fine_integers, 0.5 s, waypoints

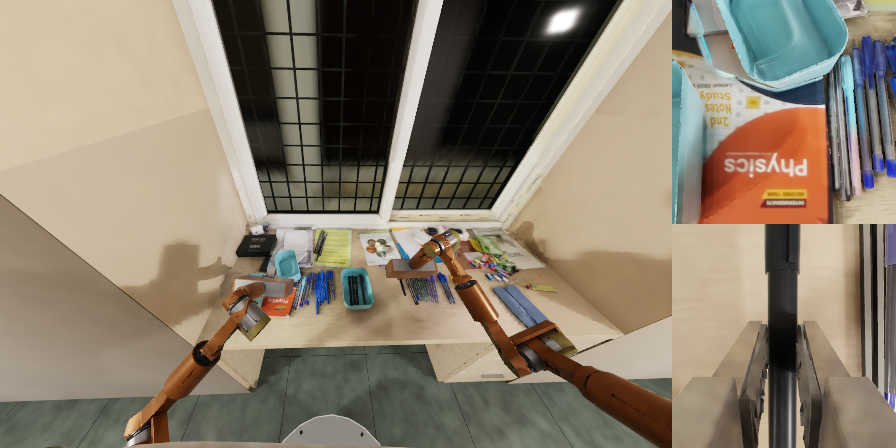R 628 -267 85, 33 1 -94, 3 -100 0, 9. L 554 211 147, 67 0 -74, -4 -100 -3, 84. Base. Camera 161 -3 737, 78 1 -63, 2 -100 1
62787,-26748,8461,-30925,-463,-5328,859,55391,21105,14708,-29220,660,-11219,8383,0,0,0

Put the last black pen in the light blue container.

61392,-9897,9006,-30591,-2148,-5417,356,55370,21164,14717,-29225,664,-11220,8383,1,3,69
